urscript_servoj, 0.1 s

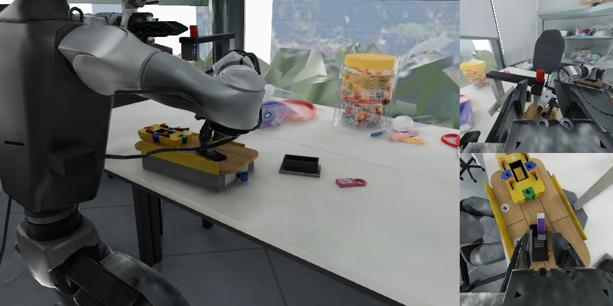R joints -43 -71 32 -27 43 47 46, 249 -100 85, 15 61 -78, 97 -25 -2, 26. L joints -55 67 -26 -44 -93 21 5, 240 -30 302, 38 -93 1, -93 -38 2, 41. Camera -289 -607 359, 71 59 -38, 64 -77 0
servoj([-0.7516, -1.2315, 0.5661, -0.4627, 0.7523, 0.8264, 0.8028]) # right
rq_move(177) # right
servoj([-0.9612, 1.1767, -0.4510, -0.7643, -1.6156, 0.3583, 0.0917]) # left
rq_move(134) # left

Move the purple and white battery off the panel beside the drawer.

servoj([-0.7724, -1.1886, 0.5890, -0.4635, 0.7422, 0.8557, 0.7732]) # right
rq_move(129) # left
